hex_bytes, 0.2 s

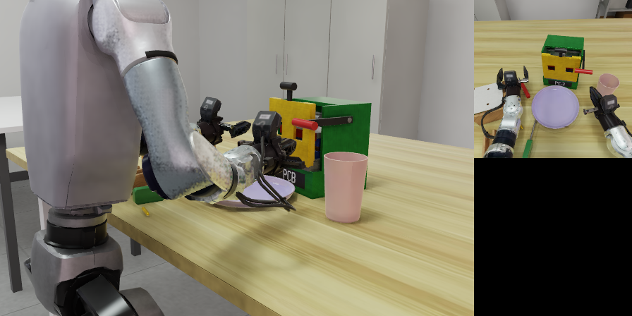R 97 162 815, 59 -7 81, -81 5 59, 0. L -9 167 1113, 64 -12 76, -77 -7 63, 84. Camera 291, 0 22 97, 100 0 0

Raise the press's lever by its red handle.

82E83F8259C9885847FFF800800800800800800001
